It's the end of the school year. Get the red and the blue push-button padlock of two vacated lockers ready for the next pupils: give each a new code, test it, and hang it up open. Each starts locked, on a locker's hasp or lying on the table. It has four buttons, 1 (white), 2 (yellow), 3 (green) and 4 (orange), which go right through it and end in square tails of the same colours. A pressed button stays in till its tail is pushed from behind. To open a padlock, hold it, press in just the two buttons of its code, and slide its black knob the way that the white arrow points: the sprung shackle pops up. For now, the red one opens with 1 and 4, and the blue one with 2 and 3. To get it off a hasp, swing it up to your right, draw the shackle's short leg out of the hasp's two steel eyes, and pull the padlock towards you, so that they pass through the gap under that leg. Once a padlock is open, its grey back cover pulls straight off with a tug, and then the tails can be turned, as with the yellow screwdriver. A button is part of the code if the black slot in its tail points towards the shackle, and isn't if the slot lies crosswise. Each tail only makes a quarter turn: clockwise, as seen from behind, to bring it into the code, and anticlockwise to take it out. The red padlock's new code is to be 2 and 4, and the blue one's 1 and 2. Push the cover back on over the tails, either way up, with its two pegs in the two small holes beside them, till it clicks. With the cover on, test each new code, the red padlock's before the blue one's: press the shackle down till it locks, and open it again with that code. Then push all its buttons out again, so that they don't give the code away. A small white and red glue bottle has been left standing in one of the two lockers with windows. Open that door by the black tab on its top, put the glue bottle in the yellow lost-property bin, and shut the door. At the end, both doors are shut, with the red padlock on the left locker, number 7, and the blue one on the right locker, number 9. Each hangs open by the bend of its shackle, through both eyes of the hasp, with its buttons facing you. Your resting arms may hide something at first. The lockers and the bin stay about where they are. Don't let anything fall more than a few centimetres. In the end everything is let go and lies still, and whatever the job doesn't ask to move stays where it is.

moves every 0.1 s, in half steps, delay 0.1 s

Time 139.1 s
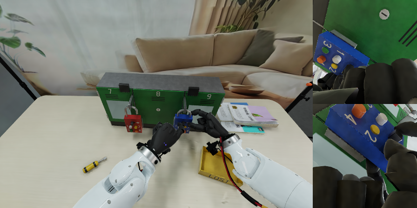C544 R531609336402485509491497400021e595575233 L509615327521571567542432560094e428595218

L518500497
R500510500 L500492490
R500518500 L483484483
R499512502 L481476479
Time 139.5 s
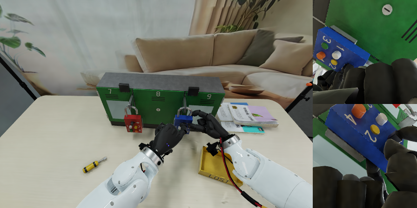C544 R531611336401486509491497400021e595576233 L510614326521571567542432560094e428595218

R500502503 L487476481
L493478484
R500500503 L493484486
L495486491
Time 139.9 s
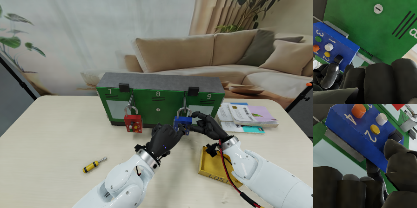C544 R531612336401486509491497400021e594576233 L508610322521571567542432560094e425594215

L495488491
L495488491
L495488491
R500498503 L494488492
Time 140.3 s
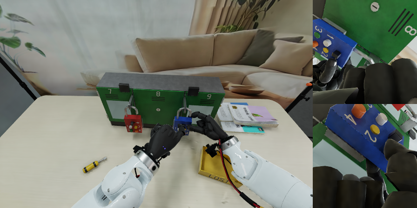C544 R531613336401486509491497400021e594577233 L507608320521571567542432560094e423594213

L495494496
hold
hold
hold
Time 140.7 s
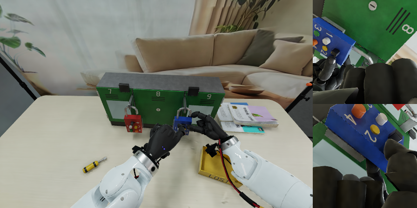C544 R531613336401485509491497400021e595576233 L507606319521571567542432560094e422594213

R510496500498500483490 L492500494
R516494500498498467490 L486500489
R521484499499498463490 L486500486
R517482498498498462490 L486498486
R515480497498498462490 L487498484
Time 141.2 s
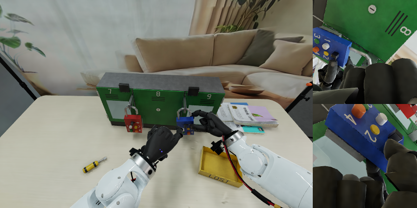C544 R534612336401508509491497400021e601570232 L504607317521571567542432560094e420594211

R515478497499496463490 L486498486
R513478497498496462490 L487498484
R514478499498498462490 L487498484
R511472499499498463490 L487498484
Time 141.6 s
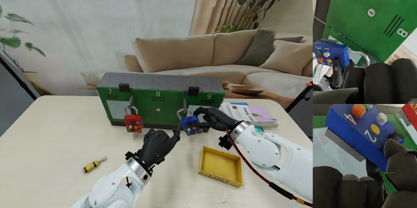C544 R538610336406533507492497400021e608562230 L502607314521571567542432560094e418593208

R510474498498498462490 L484498484
R507472498498500462490 L484498484
R506470499498500462490 L487498484
R504470498498498465490 L489498485
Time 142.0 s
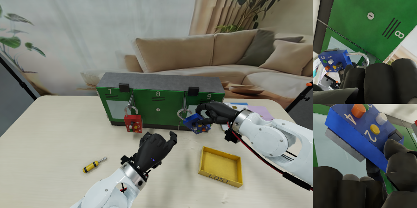C544 R540605336421561505491497400021e612554231 L498607311521571567542432560094e414592205

R503470500498498465490 L487498484
R501472498498500462490 L487498484
R497470500498500462490 L487498484
R494470501498498465490 L487498484
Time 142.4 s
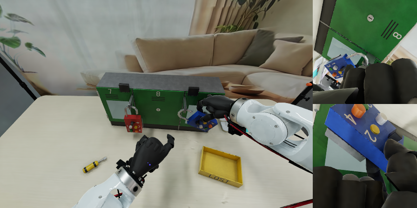C544 R542601336442581503490497401021e613550234 L496607308521571567542432560094e411590202

R492470501498498465490 L486498486
R492470501499498463490 L487498484
R487470500499498463490 L487496484
R487472500496500463490 L487498484
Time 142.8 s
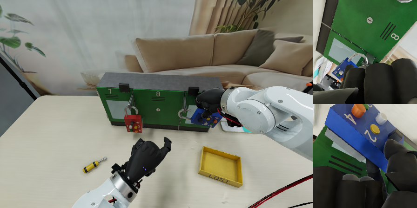C544 R542596336467594501490498401021e610548241 L493607305521571567542432560094e408589199

R486472501496498463490 L486498486
R466482503499498479490 L492498491
R449492505 L497498497
R462496502
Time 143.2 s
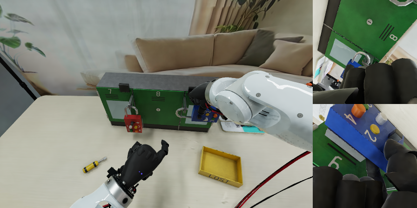C544 R537592336486599499490498400021e605546250 L491607302521571567542432560094e406587197

R479490503
R491492485
R497498466
R500502472
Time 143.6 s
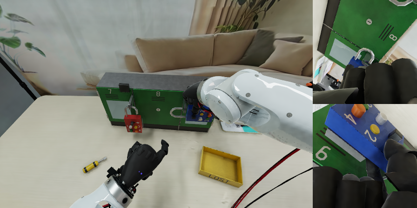C544 R533591335486599500490498401021e602546253 L491607302521571567542432560094e406587197

R499502476
R499500476
R499502473
R501502477
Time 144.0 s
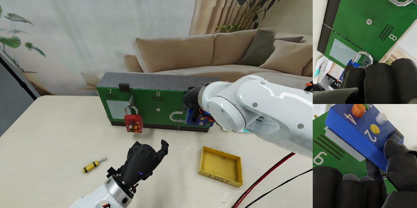C544 R532591329486599500490498400021e604546250 L491607302521571567542432560094e406587197

R500502482
R500500484
R501500483
R501502483
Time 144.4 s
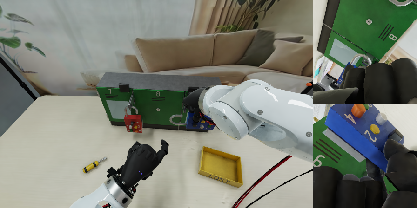C544 R532591326486599499490498400021e605545249 L491607302521571567542432560094e406587197

R500502487
R501502493
hold
hold
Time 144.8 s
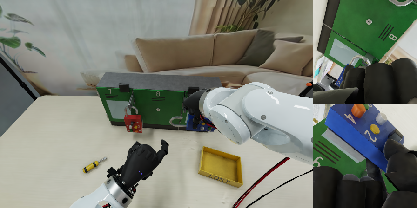C544 R532591324486599499490498400021e606545248 L491607302521571567542432560094e406587197

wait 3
R491520480489498504490 L494498498494502495500
R482542462477494509490 L487496497489504491500
R482542462478494508490 L484496500491504492500
R484538463478496508490 L484496500489504491500
R477540452474494510490 L484496497488504490500
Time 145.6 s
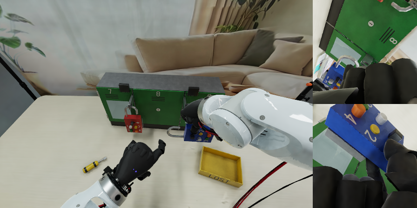C544 R529598317481597485494484402021e606547247 L489606302527574561539434564094e403586197

R481534461480494509490 L486496499492502491500
R478530461478496511490 L487496500490502490500
R475532451474496512490 L487496497488504490500
R479526459480496509490 L487496500491504492500
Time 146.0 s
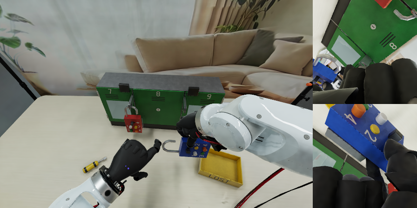C544 R524605307475591468500466406021e606549247 L486605301535577554535436568094e401584196

R478522458478496511490 L488496498489504491500
R472522449473494514490 L488496498486504489500
R479520459480496512490 L490496500491502492500
R476516460480496512490 L490494500491502492500
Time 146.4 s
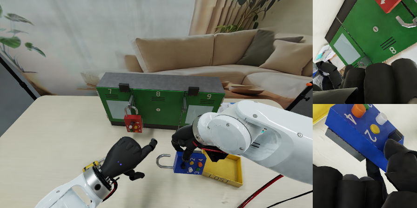C544 R520610297470582452507451413021e605552246 L484605301542578546533440573094e399582196

R471514447474494515490 L490494497486504489500
R478512461481496510490 L490496500491504492500
R478508461480498512490 L491496498491504492496
R469504446473496517490 L490496497486504489500
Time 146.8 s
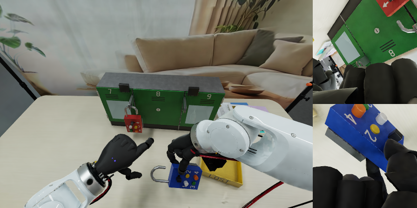C544 R515613288465571439514439422021e605554245 L482604300548578539530443577094e397581196

R478504461481498513490 L490496500491502492500
R477500462481498513490 L493494499491504492500
R470496449472498518490 L494494495486506486500
R480498465481498513490 L493496499492502491500
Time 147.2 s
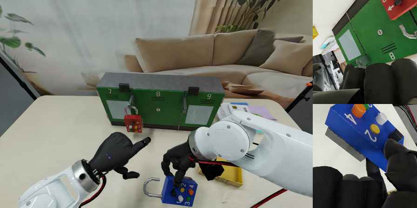C544 R509613278459555427523429433021e604557243 L481602300556577530528448581092e396580196

R480494468481498513490 L492498501491502492500
R470486455473500520490 L493496496485504487500
R465484448471500523490 L490494500483504489500
R467480452471500523490 L491494498485506487500
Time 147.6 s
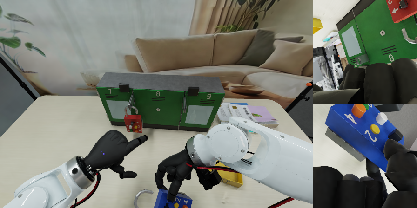C544 R504611268454536419533422447021e603560242 L479601299563574521526454585092e395579196

R469474456470500524490 L493492499485506487500
R469470459470502524490 L494492501483504486500
R471468466470504524490 L496490499483504486500
R471464469471504525490 L496492499485504487500
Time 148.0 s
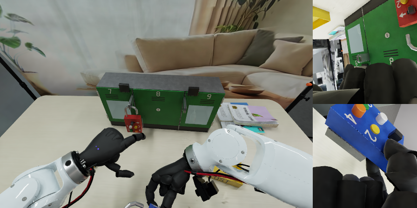C544 R498605259450509414546419464021e603563239 L479599298572569509525462589092e394579197

R474462476472506524490 L497490500485504487496
R475460480471506525490 L498490499485506487500
R477460487471508525490 L498490499485506487500
R479460491472508524490 L500492500483504486500
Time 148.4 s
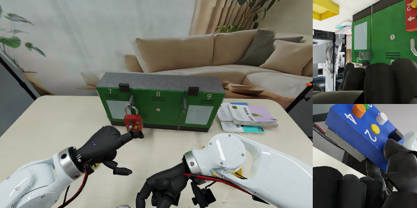C544 R492597253447482417560423479021e602567236 L479597297579561499524470592087e394579198

R483456496474510525490 L502492501483504486500
R486456501473510527490 L503490500485506487500
R489458507472512524490 L504488498486506486500
R490460512472512524490 L506490499484504484500
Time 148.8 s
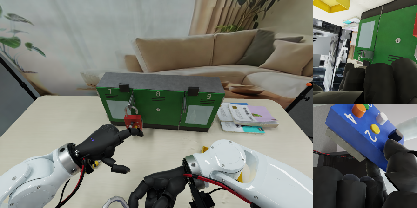C544 R489588253448456427572431489021e601570232 L479594297585551489525479595087e394579200

R493460518472514524490 L507492498483504486500
R496462520472514524490 L510490498483506486500
R500464526474514522490 L510488498485506487500
R500466531474516522490 L511490499485506487500
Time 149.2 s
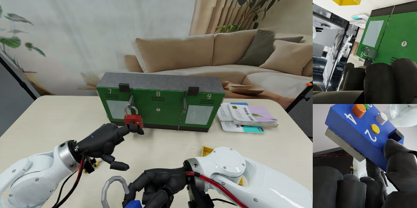C544 R488579256451434443582443495021e600573229 L480592296590539480526488596087e394579202

R505470535474518522490 L513490497484506484496
R508474538474518522490 L514490499484506484500
R512478541472520521490 L515490497483506486500
R513482544473520520490 L515490497483506486500
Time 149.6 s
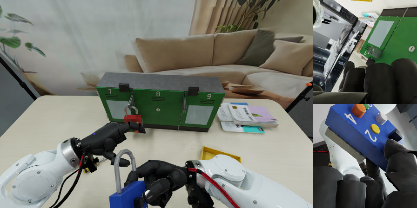C544 R489573263457418463590456494021e598577225 L482589296593526473529497596083e395580205

R517488545473520520490 L515490497485506487500
R520490548473520520490 L517490498485506487500
R523496550475522518490 L518488500484506484500
R526500553475524518490 L518490500484506484500
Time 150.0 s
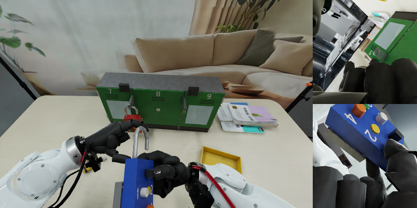C544 R493570273466407486594467488021e597579220 L485586295593513467533505594083e396581207

R529506553473524517490 L518490500483506486500
R532510552473522517490 L520490498485506487500
R535516552472522516490 L521488499485506487500
R536522551473524514490 L521488499483504486500
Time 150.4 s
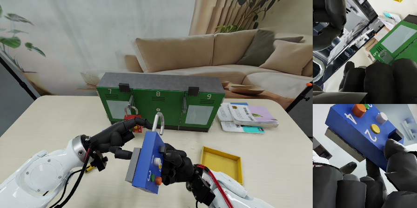C544 R499571283477403509595476478021e595582215 L489584295593498463537512592083e399583209

R536526545477524512490 L521490499485504487495
R533524538478520511490 L520492498488506490495
R529520531482516509490 L516494500492504491500
R522518523486512507490 L513496500494502492500
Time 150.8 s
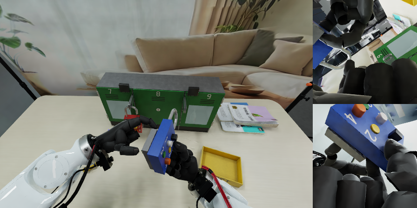C544 R506576292488405528592479468021e594583211 L492581295591486461541518589078e401585211

R519516518489510504490 L511496499494502495500
R517514514492510504490 L511496499495504496500
R514510511495508503490 L510496498495504496500
R511508512495506503490 L508498499
